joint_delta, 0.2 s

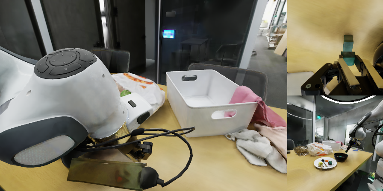R joints -24 -26 -2 -165 21 160 -55, 387 -181 95, 39 -3 -92, -15 98 -10, 33. Camera 114 -328 457, 82 33 -47, 36 -93 -2

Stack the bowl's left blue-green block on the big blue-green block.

R523522474502527510475467
